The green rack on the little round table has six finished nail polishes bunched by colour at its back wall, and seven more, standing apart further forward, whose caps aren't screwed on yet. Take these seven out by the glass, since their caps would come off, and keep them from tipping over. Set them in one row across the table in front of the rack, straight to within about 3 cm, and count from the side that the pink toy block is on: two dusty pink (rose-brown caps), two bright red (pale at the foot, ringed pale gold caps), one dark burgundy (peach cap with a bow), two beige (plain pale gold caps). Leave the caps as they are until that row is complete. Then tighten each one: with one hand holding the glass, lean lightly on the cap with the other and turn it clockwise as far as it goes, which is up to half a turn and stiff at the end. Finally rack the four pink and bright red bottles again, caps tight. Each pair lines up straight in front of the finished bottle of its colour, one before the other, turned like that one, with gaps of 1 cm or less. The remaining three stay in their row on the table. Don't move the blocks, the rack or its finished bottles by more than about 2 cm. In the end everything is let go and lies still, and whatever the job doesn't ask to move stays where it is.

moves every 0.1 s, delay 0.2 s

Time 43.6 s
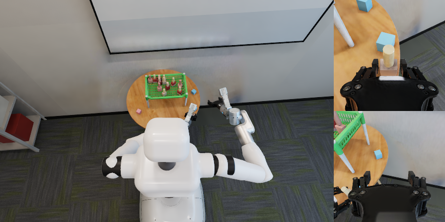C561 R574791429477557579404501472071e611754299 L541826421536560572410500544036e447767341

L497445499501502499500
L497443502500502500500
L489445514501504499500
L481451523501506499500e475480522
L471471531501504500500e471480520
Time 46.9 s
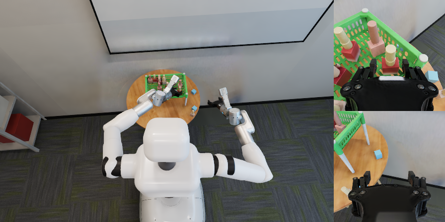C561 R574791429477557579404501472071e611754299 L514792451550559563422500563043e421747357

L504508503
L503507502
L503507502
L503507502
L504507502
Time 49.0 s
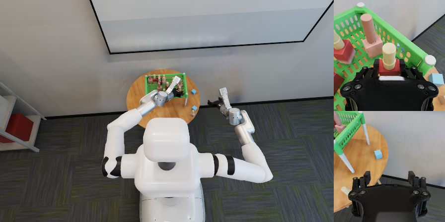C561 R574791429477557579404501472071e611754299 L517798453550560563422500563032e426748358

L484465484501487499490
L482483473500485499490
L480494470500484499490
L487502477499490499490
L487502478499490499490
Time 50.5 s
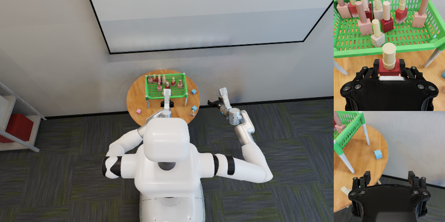C561 R574791429477557579404501472071e611754299 L494791426502559581400500503032e425770336

L498541495498498500490
L497527497
L499526498
L501530500
L499535498e504506488
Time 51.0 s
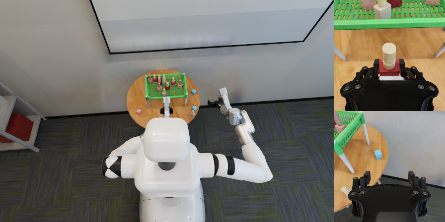C561 R574791429477557579404501472071e611754299 L493807424499559581400500498032e427775328

L499526498e505506489
L500522498
L499518501
L499516500
L500512500
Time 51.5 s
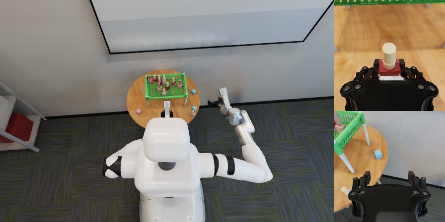C561 R574791429477557579404501472071e611754299 L493819423499559581400500498032e428776325

L501509500
L501508500
L500508500
L500507500
L500507500
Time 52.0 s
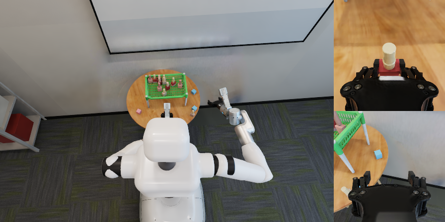C561 R574791429477557579404501472071e611754299 L493825423498559581400500498032e429776324

L501505500
L501503500
hold
hold
hold
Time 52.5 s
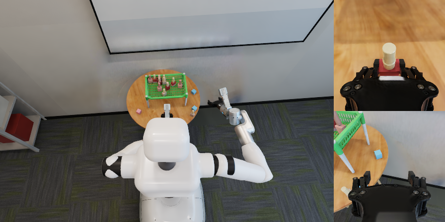C561 R574791429477557579404501472071e611754299 L493828423498559581400500498032e430777324

R486500501500497500468 L500500500500501499514
R471499502499495500468 L500500500500500499507
R461498504499493500479 L499491497500500500505
R461496505500493500495 L499483495
R461496505499493500500 L500478495
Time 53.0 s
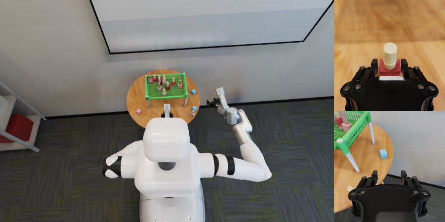C561 R567791429474558577405500467043e610755301 L493827423499559581400500499039e429777324

R474496504500496500500 L499486497
R475495504500496500500 L500481497
R468498503499494499500 L498473496
R461496504500493500500 L500466496
R474496504500495500500 L500478498
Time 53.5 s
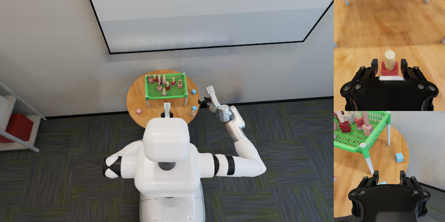C561 R554791430468560573408500460041e607758308 L493820421499559580400499499039e428777323

R475497504500495500500 L499476500501502499500
R469498504499495499500 L497469501e501502494
R461498503499493500500 L496461503501502500500e504503494
R474497504500495500500 L499476500
R476498504499496500500 L489481502501502499500
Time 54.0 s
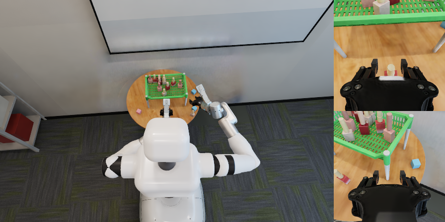C561 R536790431461562568414500450041e602761317 L492804420501559581400499502039e426777323

R469498504499495499500 L479481502501504499500
R461497504499493499500e490498525 L471476504501504500500e479499491
R475497503500495500500e496495518 L480485503e491501491
R477497504500496499500 L478492503501501499500
R469498505499495499500 L470496502501503499500
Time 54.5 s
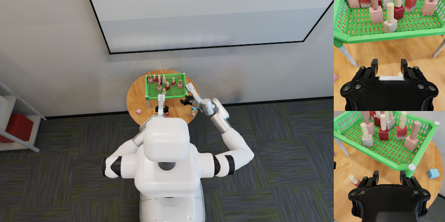C561 R521790432455563563419500442041e596762326 L485794421505559581400499507039e420776320

R460497505499493499500 L460495504501503501500
R475497504500495500500 L473497503
R477497509500496500500e493491520 L474497503501502500500
R473499516500496499500e488488528 L470498502500504499500
R467497519500494499500 L459497505501503501500
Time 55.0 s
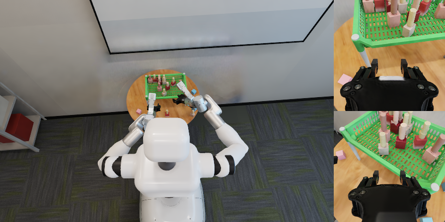C561 R508790433450565558424500435041e590762335 L473792422510558581401500512039e409773317

R479496512500496499500 L474497503
R485496516500498499500 L474497502501502501500
R484499521500498499500 L472497502501504500500
R483498522500497500500 L464497504501502501500
R487497517 L473498502
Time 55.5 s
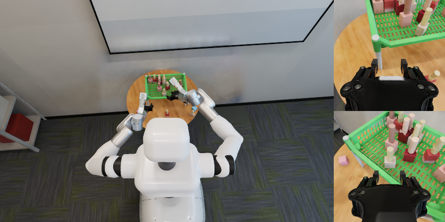C561 R497790441448566554428500430041e584757345 L459791423515557581402501518039e396766313

R494498509 L479498502500502500500
R497499502 L483498502
Re503494503 L482498502501501501500
Re504493503 L487498501
R502499502 L490499501
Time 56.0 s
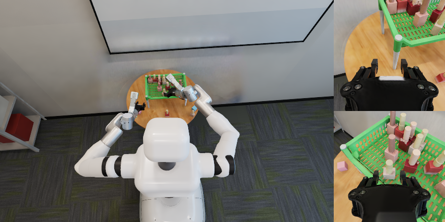C561 R492789445446566553430500429041e580755350 L448790424518557580402501521039e386759309

L491498501
L492499501500501500500
L492499501
L491498501500501500500
L494498500
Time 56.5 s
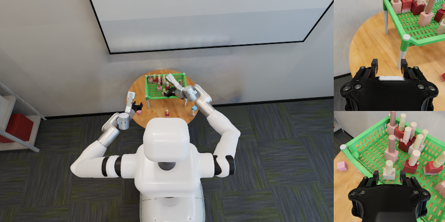C561 R493789446447566553430500429041e581753351 L444790424518556580403500522039e384756308

L496499500
L500499500
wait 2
R495508505
R491515509
R490516507
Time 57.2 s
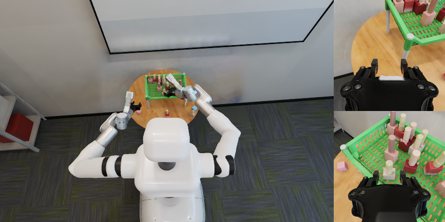C561 R493790446447566553430500429041e580753351 L441790424519557580403500523039e382754307

R493512505
R494510504
R495509503
R495508502
R496507502
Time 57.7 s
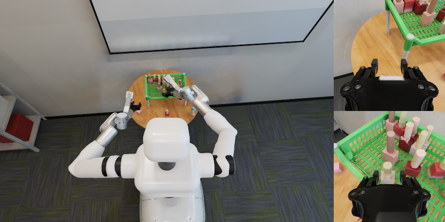C561 R489796450447566553429500429041e576754353 L441790424519557580403500523039e382754307

R495506502
R496506502
R496505501
R497503500
R497501500
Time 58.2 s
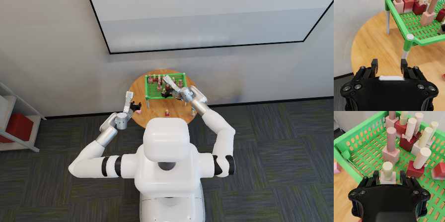C561 R488799451447566553429500429041e574754354 L441790424519557580403500523039e382754307

hold
hold
hold
hold
R499500499500500500460
R500500500500500500460
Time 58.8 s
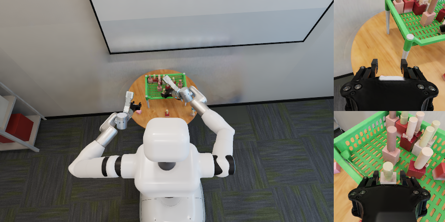C561 R487800451447566553430500429041e573754354 L441790424519557580403500523039e382754307

R500500500500500500472
R500500499500500500472
R500500500500500500472
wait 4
R500486500
R500471499
R506462497501506500490
R514465493502512500490
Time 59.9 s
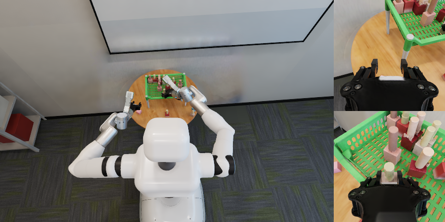C561 R487798450447567552430500429029e574754353 L441790424519557580403500523039e382754307

R516482484501516501490
R519496481500518502490
R517502478499518502490e493529472
R518501478499518502490e491525474
R519500479500518501490
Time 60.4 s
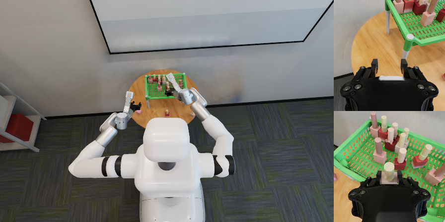C561 R497787446464566566413502450029e573763346 L441790424519557580403500523039e382754307

R519501479499518502490
R517502478499518502490
R518502480500518502490e489514480
R518502480499518502490e492510483
R521502480500518500490
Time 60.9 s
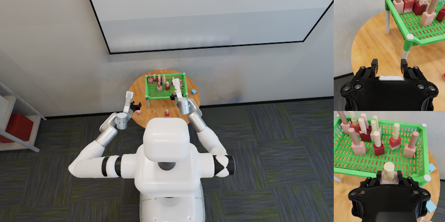C561 R509787437488566574401501483029e564775332 L441790424519557580403500523039e382754307

R517505480500518501490
R519510480499519501490
R517520482499517502490
R515528483500515501490
R512526486499510500490
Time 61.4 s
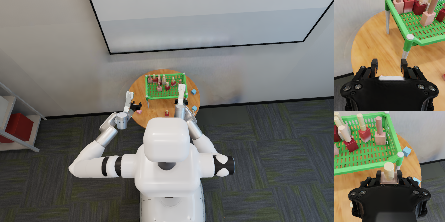C561 R520789428514565574402501518029e558779323 L441790424519557580403500523039e382754307

R503530491498504501490
R502534497e498504485
R502540496499502499490e498504485
R502528495
R500526497
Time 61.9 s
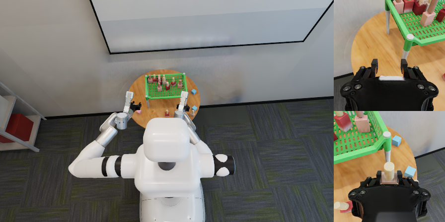C561 R524803425523565572405500530029e556782315 L441790424519557580403500523039e382754307

R500530500
R501536498
R501526498
R501521498
R500518499
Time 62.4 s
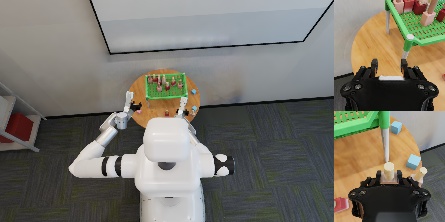C561 R524818424524566572405500532029e557783312 L441790424519557580403500523039e382754307

R501517498
R501513499
R500511499
R500509499
R500509499
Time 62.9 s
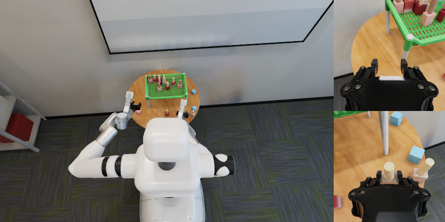C561 R525825424524566571405500532029e558783312 L441790424519557580403500523039e382754307

R500509499
R500509499
R500506499
R500503499
hold
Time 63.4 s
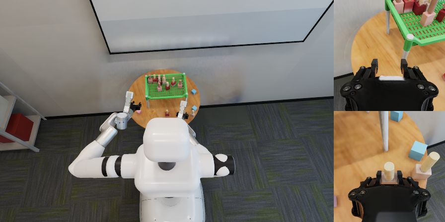C561 R524829424524566571405500532029e558783312 L441790424519557580403500523039e382754307

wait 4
R500500500500500500514
R500500500500500500507
R499486496500500500505
R498472492
R496457493500497501500
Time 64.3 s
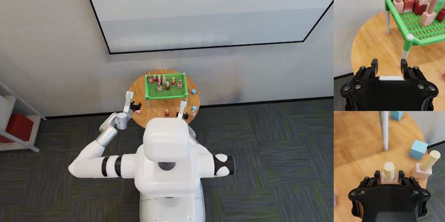C561 R524829424524566571405500532036e558783312 L441790424519557580403500523039e382754307

R497449494501495501500
R498443501502491500500
R496443505502486500500
R493452519504484501500
R487464529504482501500e513492525
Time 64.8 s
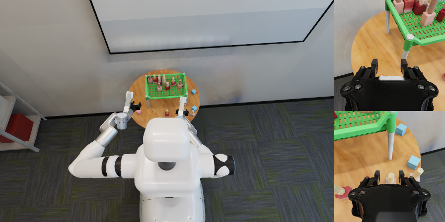C561 R522810420518567572403501523036e560783310 L441790424519557580403500523039e382754307

R485479533503483499500e515489531
R485487534503485500500
R490492526502489499500
R489493526502489499500
R482495529502485500500
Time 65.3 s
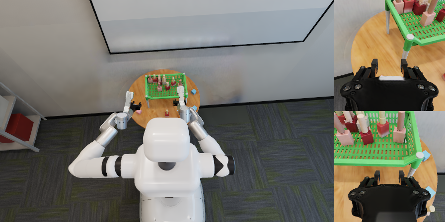C561 R514795432493563577400499491036e568778322 L441790424519557580403500523039e382754307

R489495527502488499500
R491494527502489499500
R487495527502488500500
R490494526502490499500
R495495517501494499500
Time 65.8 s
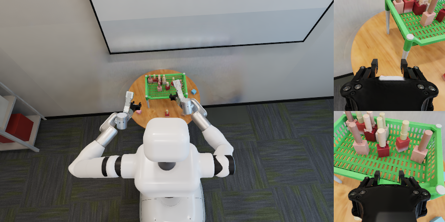C561 R505794444475562575405499468036e574770335 L441790424519557580403500523039e382754307

R495495514501495500500e505486515
R494497513501495500500
R495496513501495499500
R495496511501496500500
R497496509501497500500
